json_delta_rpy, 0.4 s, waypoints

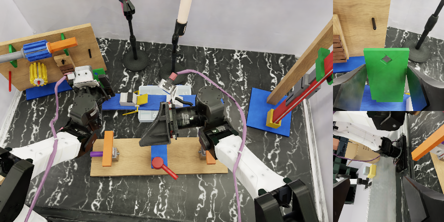R 267 28 252, -23 97 -4, 46 7 -89, 80. L 480 221 167, 98 20 -8, 21 -97 12, 58. Camera 57 -41 893, 41 3 -91, 10 -100 1

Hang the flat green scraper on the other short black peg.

{"left": {"position": {"x": 32.8, "y": 23.8, "z": -7.9}, "rotation": {"roll": 7.5, "pitch": -4.2, "yaw": 10.0}, "grip": 0.19}}
